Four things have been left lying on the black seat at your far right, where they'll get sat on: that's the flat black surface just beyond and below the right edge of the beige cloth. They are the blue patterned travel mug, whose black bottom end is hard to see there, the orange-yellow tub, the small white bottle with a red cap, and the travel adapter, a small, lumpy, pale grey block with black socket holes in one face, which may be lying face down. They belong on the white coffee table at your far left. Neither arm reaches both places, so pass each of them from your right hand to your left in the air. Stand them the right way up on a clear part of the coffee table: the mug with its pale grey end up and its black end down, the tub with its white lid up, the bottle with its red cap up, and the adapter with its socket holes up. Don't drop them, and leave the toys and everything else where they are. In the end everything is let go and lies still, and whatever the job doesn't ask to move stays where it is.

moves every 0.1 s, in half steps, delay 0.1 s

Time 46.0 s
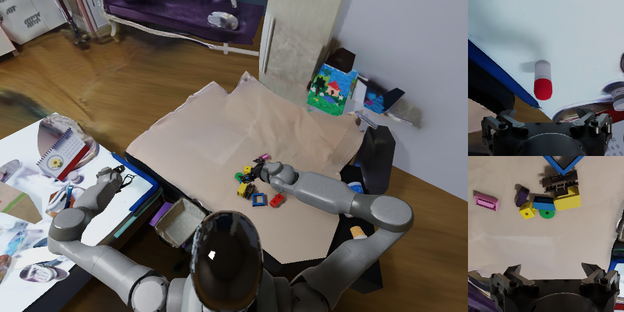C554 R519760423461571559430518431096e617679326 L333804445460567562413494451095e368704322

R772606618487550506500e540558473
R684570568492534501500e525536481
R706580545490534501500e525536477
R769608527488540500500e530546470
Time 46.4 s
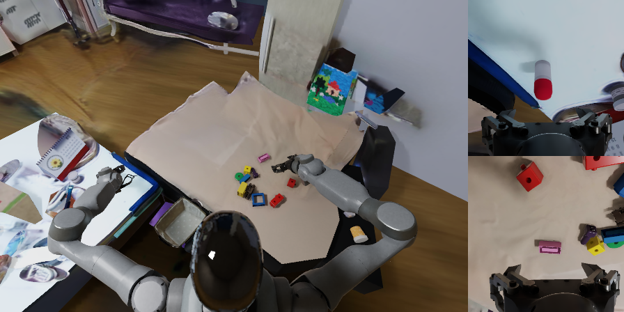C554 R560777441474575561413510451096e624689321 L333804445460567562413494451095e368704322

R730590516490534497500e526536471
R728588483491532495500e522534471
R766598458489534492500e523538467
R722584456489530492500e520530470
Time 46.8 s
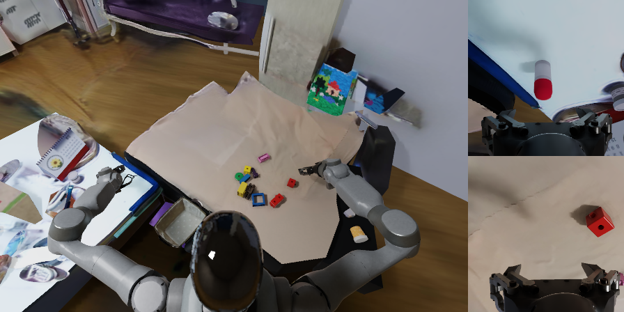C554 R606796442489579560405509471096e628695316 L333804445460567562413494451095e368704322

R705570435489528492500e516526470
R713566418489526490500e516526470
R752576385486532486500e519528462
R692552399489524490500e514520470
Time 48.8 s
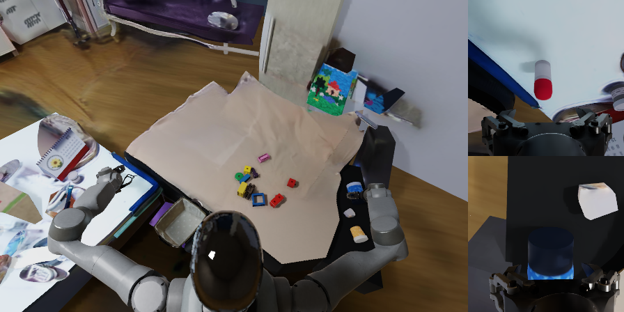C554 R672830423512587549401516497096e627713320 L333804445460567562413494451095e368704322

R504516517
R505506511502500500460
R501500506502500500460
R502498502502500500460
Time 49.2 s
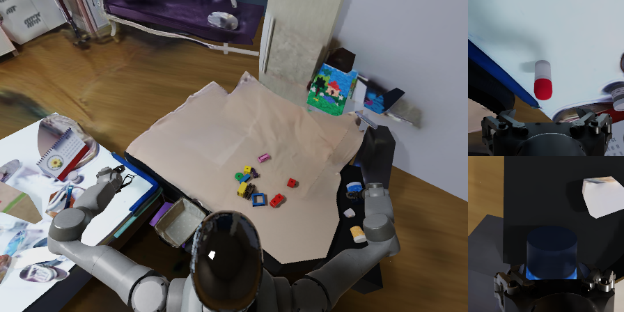C554 R672833425512586549401516496082e625717324 L333804445460567562413494451095e368704322

R500498502500500500460
R500498502500500500460
R500498502500500500460
R500458500
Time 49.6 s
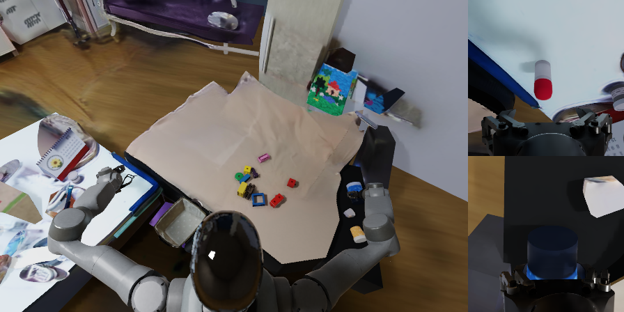C554 R672833425512586549401516496077e625716323 L333804445460567562413494451095e368704322

R500420500
R505396505
R505404497
R501402496
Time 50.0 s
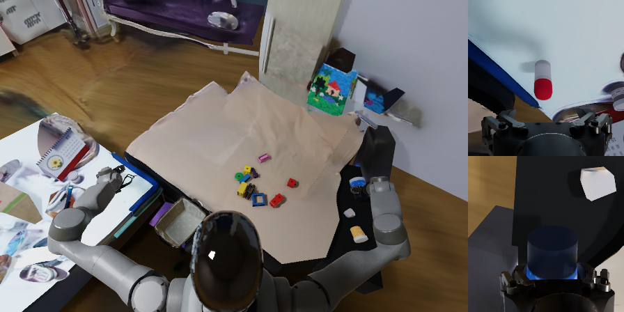C554 R672818426512587549401516496077e628707319 L333804445460567562413494451095e368704322

R500402498
R500442500
R500482500
R499504494
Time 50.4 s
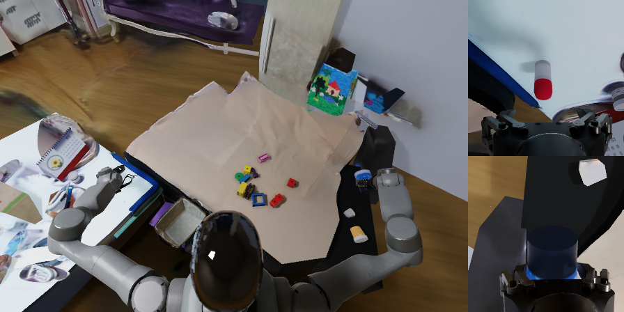C554 R673803426512586549401516496077e631700313 L333804445460567562413494451095e368704322

hold
hold
hold
hold
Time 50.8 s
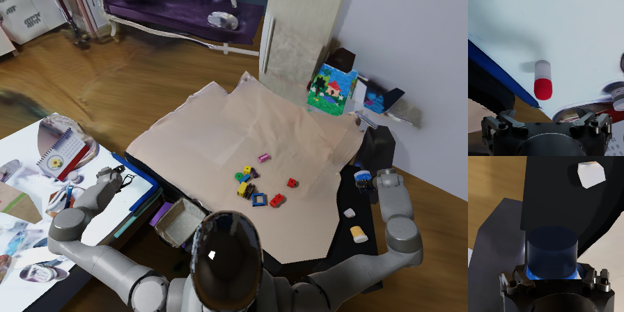C554 R672803425512586549401516496077e630699313 L333804445460567562413494451095e368704322

R451488532505492505490e495496507
R318454604514464514490e481482534
R135402670526428528490e459462565
R212420626519444521490e467470552
R141396586519430523490e453460560
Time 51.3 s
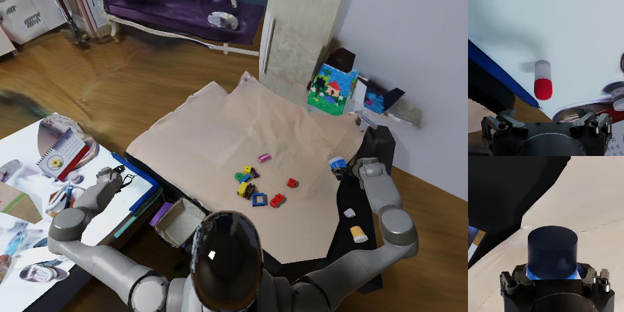C554 R631792445487580558405506470077e627696319 L333804445460567562413494451095e368704322

R273436537512454514490e471474536
R108380517519422525490e445454559
R248424496512448516490e463472537
R133388439513422522490e440454554
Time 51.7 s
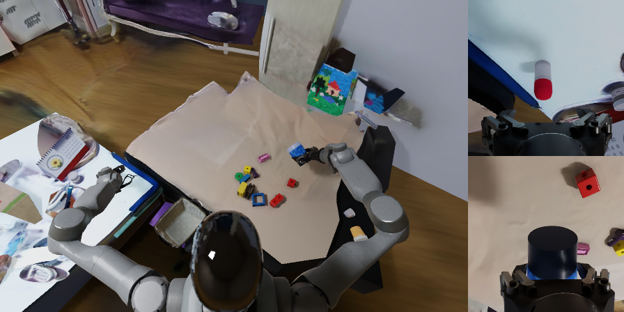C554 R574775453453570554424500435077e620689328 L333804445460567562413494451095e368704322

R273430447508450513490e461470531
R210408389510432516490e444458539
R233418354508428513490e443456535
R302442386505448509490e454468528
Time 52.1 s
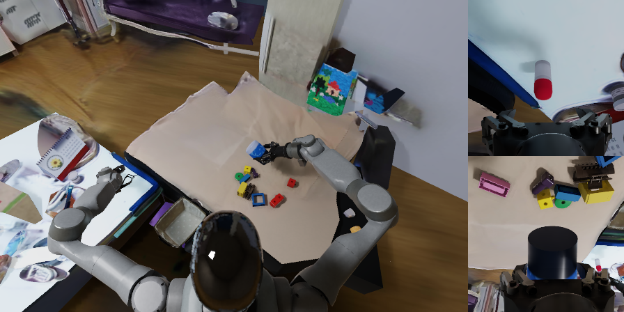C554 R520757437427560532460499409077e611682335 L333804445460567562413494451095e368704322

R402472434501474504490e474482515
R469492476500490502490e491494505
R476492483500492502490
R494496499
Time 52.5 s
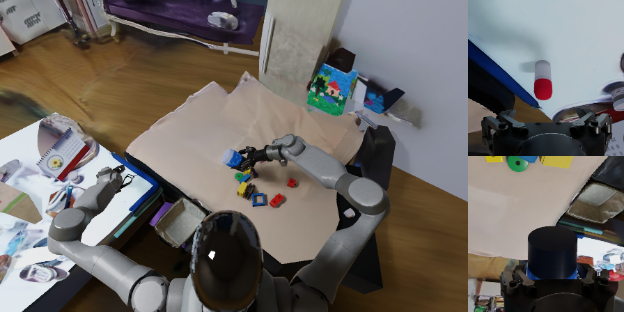C554 R499752424420557517478499402077e605678338 L333804445460567562413494451095e368704322

R496496501
R498498502
R496498499
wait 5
L545500512499506490500e501496504
L666492543499522465500e507484511
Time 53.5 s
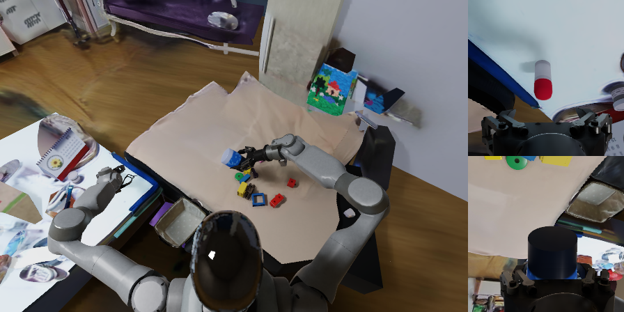C554 R499751424420557517479499402077e605678339 L334804445461568562413495451095e369703322

L828458567499546435500e513468520
L745456550500534454500e510476516
L804412522500544443500e512466514
L704444496496530459500e505478505
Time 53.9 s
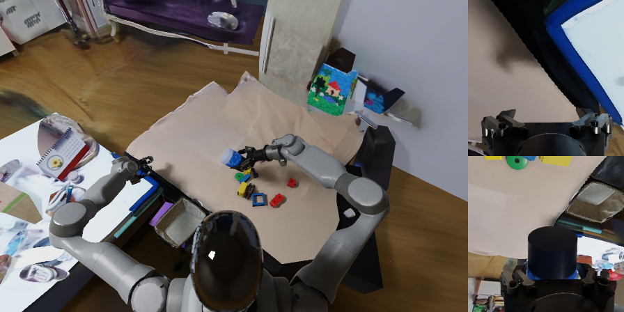C554 R499751424420557517479499402077e605678339 L385797454503575566408528473095e371698325

L824366476500554441500e516460514
L713412465496536457500e507474505
L793342423497554447500e515460510
L685400431495534463500e506476501
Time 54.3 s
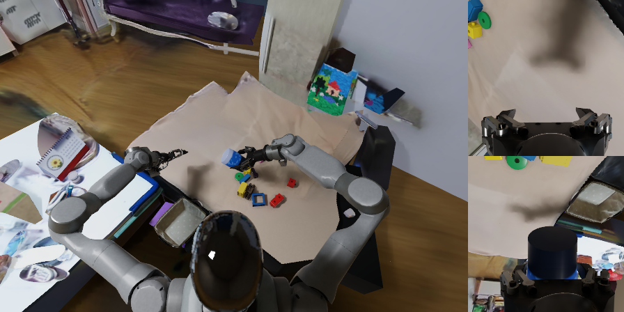C554 R499751424420557517479499402077e605678339 L439776448549567556420560499095e373692327

L733342391496548455500e513464506
L724330351489554448500e512462502
L651376400496536467500e512472504
L564444444498518488500e504488501
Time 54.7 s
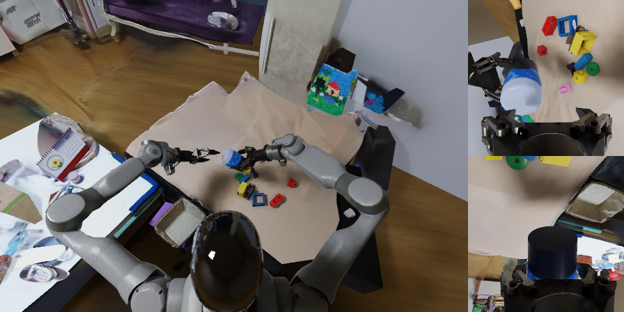C554 R499751424420557517479499402077e605678339 L483745426583547531447583518095e375686328

L524480475497508494500e500496500
L516484488
hold
hold
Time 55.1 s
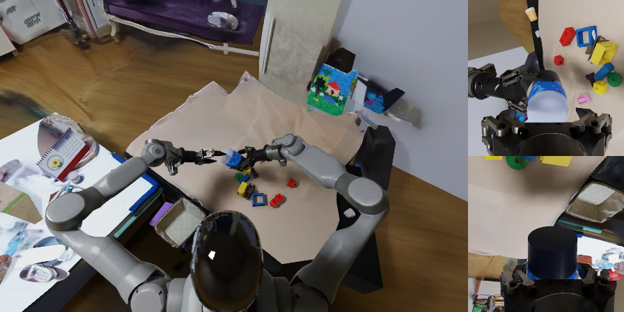C554 R499751424420557517479499402077e605678339 L489740421586543526451585520095e376684328

hold
L519516507
L540532516498498500500
L554538516
L548528517
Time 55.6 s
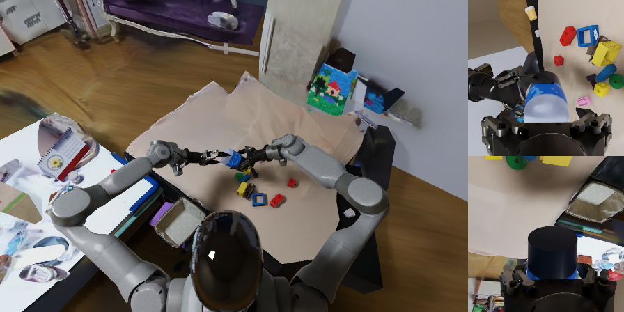C554 R499751424420557517479499402077e605678339 L494744422586544526451585519095e379684332

L533516513
L524512513e525490522
L522510513e525488522
L517510508
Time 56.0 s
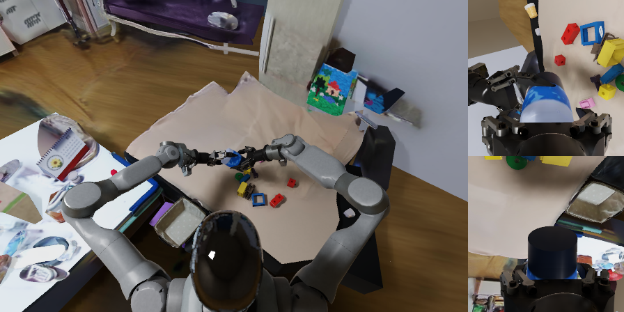C554 R499751424420557517479499402077e605678339 L502748424586543526452586519095e384684338

L505504507500500500460
L499502506500500500460
L497502504500500500460
L500498502500500500460
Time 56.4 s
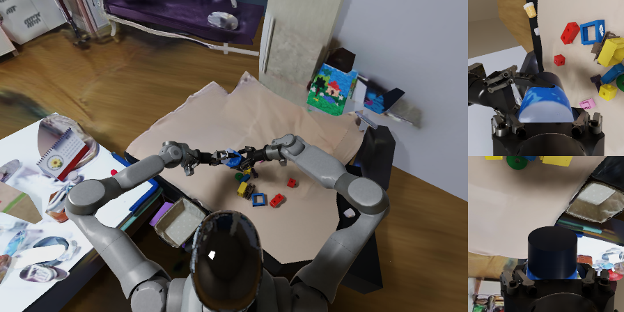C554 R499751424420557517479499402077e605678339 L503749425586544526451585519078e386683339

L500498502500500500460
L500500502500500500460
R500500500500500500515
R500500500500500500515
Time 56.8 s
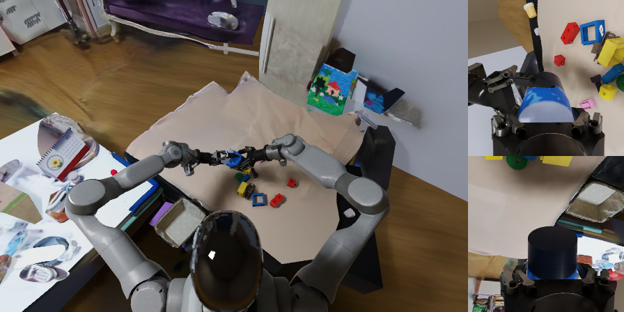C554 R499751424420557517479499402077e605678339 L503749425586544525451585519078e386683339

R500500500500500500513
R502502498500500500505
hold
hold
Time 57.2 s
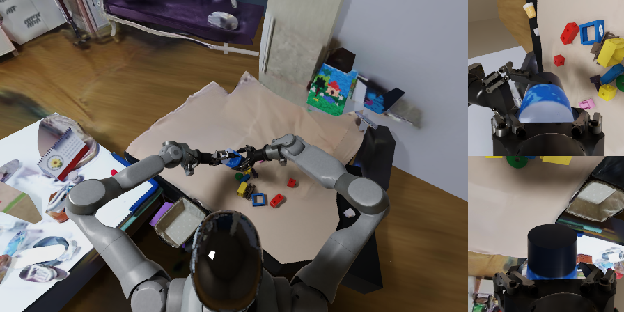C554 R498751424419557517479499402090e605678338 L503750425586544525451585519078e386683339

hold
R508498499500502498507 L494502501
R512494498500502498507 L490506503
R514490498500500500505 L485508504
R512494498 L486510502
R512494502 L488510502
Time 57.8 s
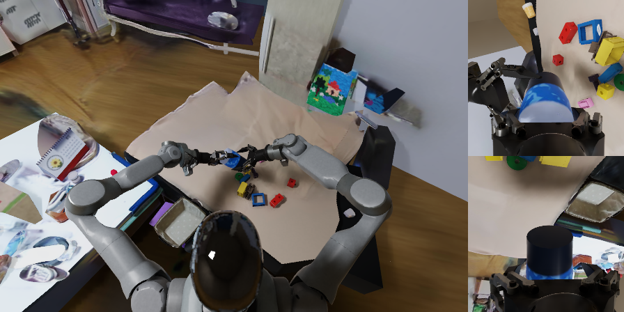C554 R500750423420557517479499402096e606677337 L501750426586544525451585519078e386684339

R512492502 L490510501
R512492502 L490508503e504492501
R510492501 L490508503e504490501
R508496501 L492506501
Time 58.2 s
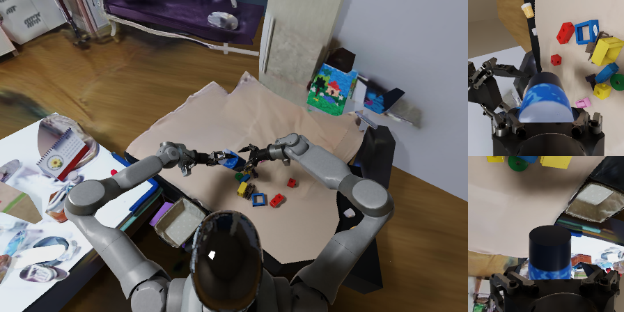C554 R502749423420557517479499402096e607677336 L500752426586544525451585519078e385684339

R504498501 L496504499
hold
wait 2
L476512513501496504490e496502497
L415544547504488515490e485508490
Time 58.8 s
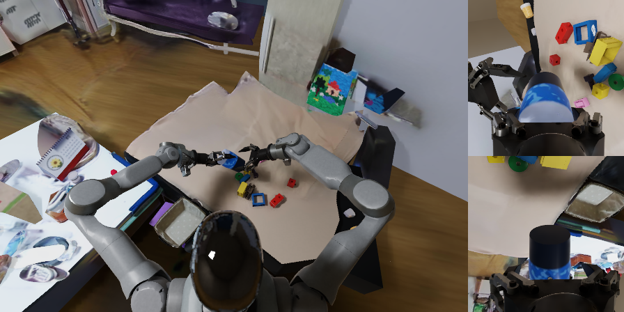C554 R503748423420557517479499402096e607677336 L499752426586544526451585519078e385683338

L323588587508476531490e475516478
L224630609508464547490e462524469
L309586569502474531490e475518478
L265594552499472536490e473520474
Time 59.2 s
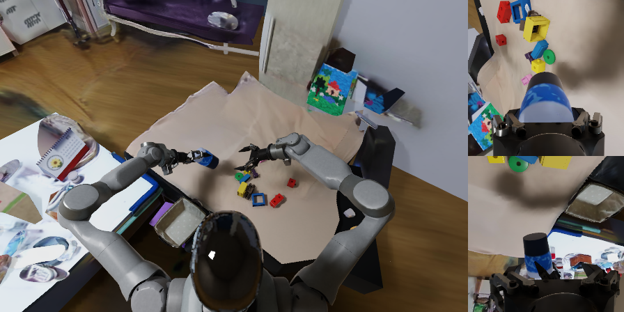C554 R503748423420557517479499402096e607677336 L462770442569560541430571513078e380686334

L162624536498466556490e465524463
L218598526498468542490e470522468
L207588486492468543490e472522468
L146588447488468559490e471522464
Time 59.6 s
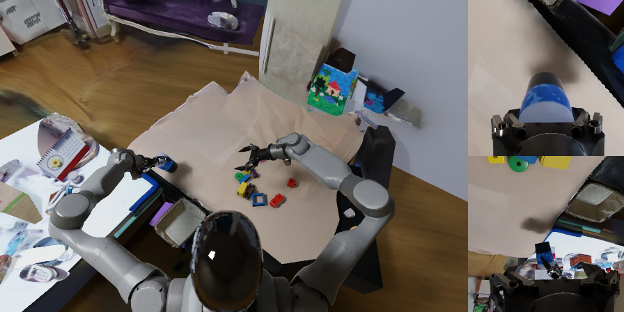C554 R503748423420557517479499402096e607677336 L408790447538577550411546497078e374691328

L208570450490470545490e474520466
L241554420487474539490e478520469
L236534405484478546490e482516471
L284530414487478535490e483514473
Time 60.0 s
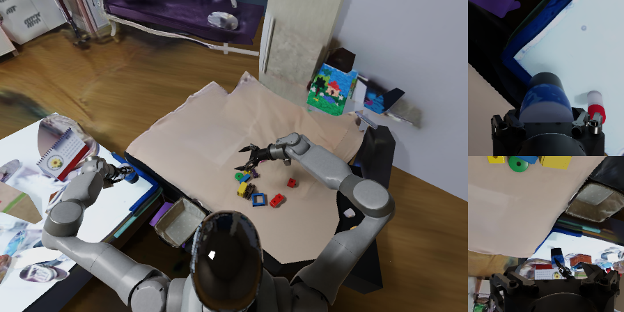C554 R503748423420557517479499402096e607677336 L350803435501588547403513477078e370694322

L347518422489484523490e489510480
L403502454492492517490e495506491
L425502461494492513490e495506491
L480504487
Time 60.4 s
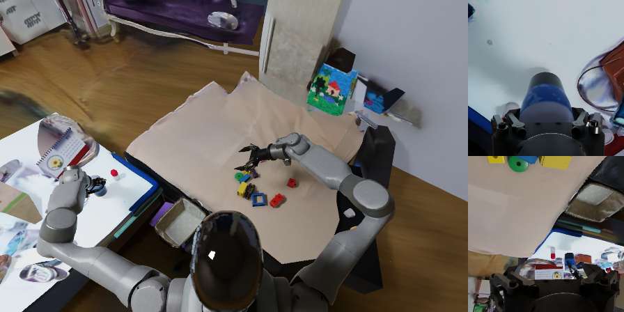C554 R503748423420557517479499402096e607677336 L319806420481590540406495467078e367696318

hold
hold
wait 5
L500528498
L500554498
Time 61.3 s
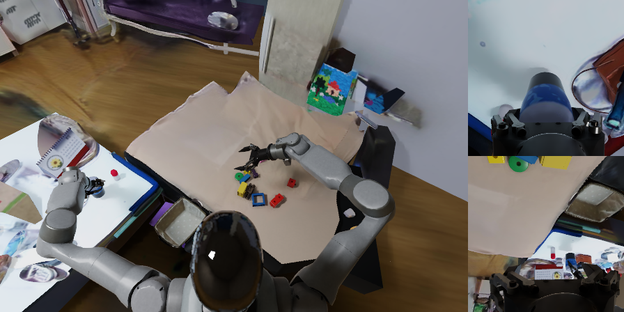C554 R503748423420557517479499402096e607677336 L318807420480590539406494466078e367697318

L501548496
L498522500
L497506506
L499504504
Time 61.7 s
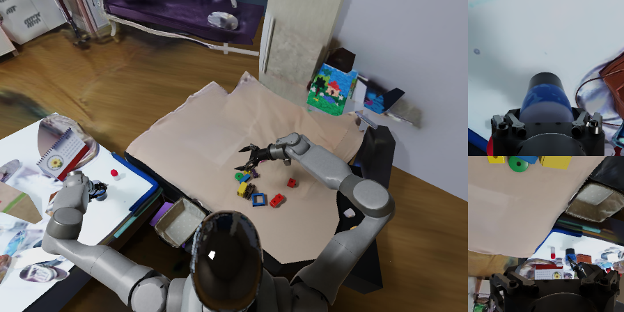C554 R503748423420557517479499402096e607677336 L318815419480590539406493467078e368700321

L500500502502500498515
L500498502502500498515e505494507
L498500500500498500513e505492509
hold
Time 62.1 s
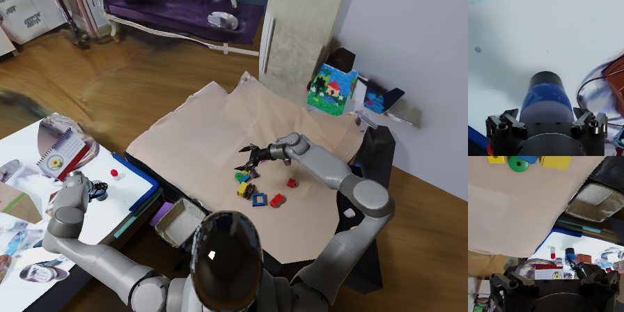C554 R503748423420557517479499402096e607677336 L318815420480590540406494466089e369699322

hold
L499502496
hold
L503460492500500498505
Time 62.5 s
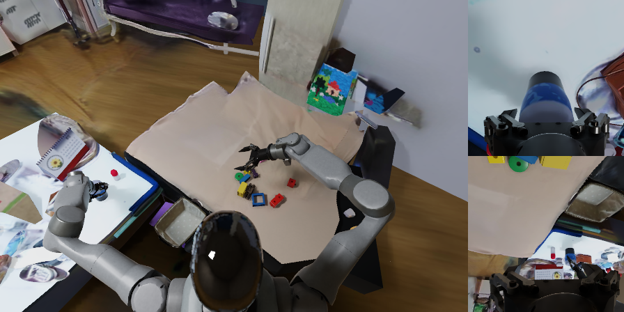C554 R503748423420557517479499402096e607677336 L318816419480590539406494466091e369698321

L508416487500500498505
L510396489
L520402489
L515444494e494470471
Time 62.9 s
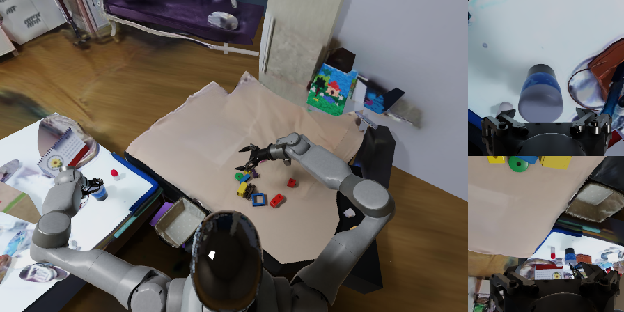C554 R503748423420557517479499402096e607677336 L318799417480590539406494466095e366693313

L510484499e502480498
L505506495
hold
L504500503
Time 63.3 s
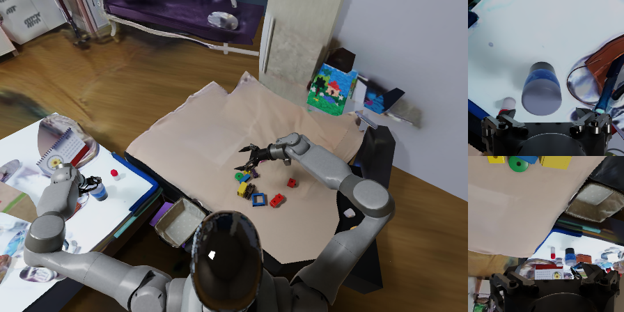C554 R503748423420557517479499402096e607677336 L319795416480590539406494466095e365690310

L504500503
hold
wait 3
R542516518500508498500e511506491
R657564560495528489500e538520471
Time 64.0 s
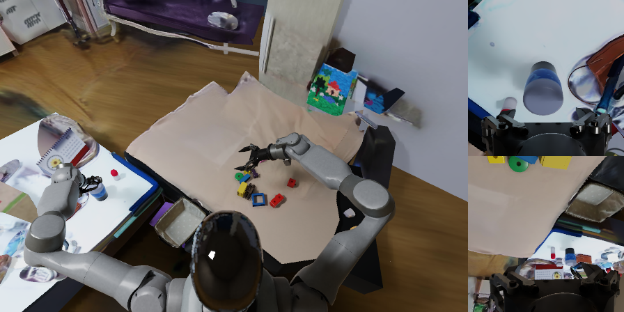C554 R503748423420557517479499402096e607677336 L319795416481590539406495466095e365689310

R815628588489556478500e570538443
R742600560492544485500e555530455
R808632518487552480500e563540438
R704588500490532486500e540526461
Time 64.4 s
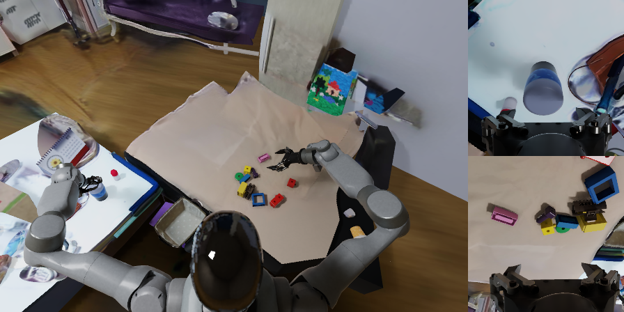C554 R550768435435567535451499413096e618683327 L319795416481590539406495466095e365689310

R848652453479554477500e560544428
R720598454486534484500e537528455
R833652382475552476500e553544423
R702594413484530486500e531528452
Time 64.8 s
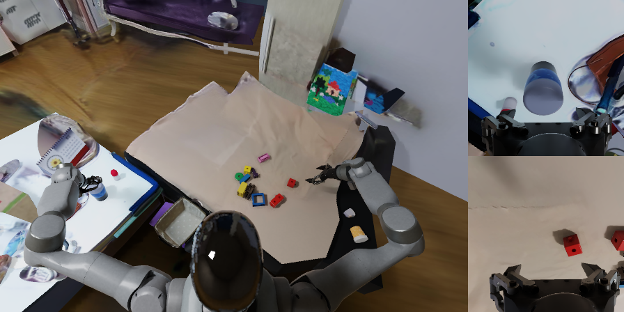C554 R604792428457579543428499430096e627689315 L319795416481590539406495466095e365689310

R776628344474544480500e540540429
R758624310472542480500e534538426
R688592352480532485500e526528445
R591548410489516494500e512516469
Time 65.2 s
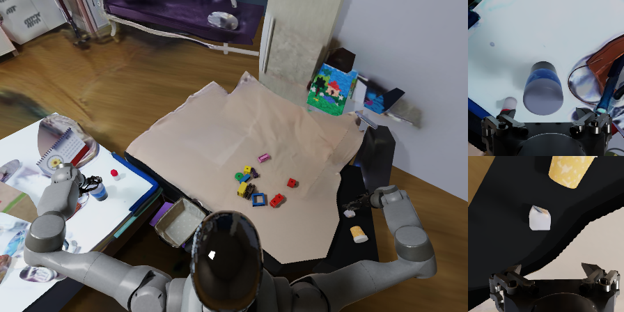C554 R654815398479590538412500452096e634696304 L319795416481590539406495466095e365689310

R530510474496504497500e503504492
R521508483
hold
hold
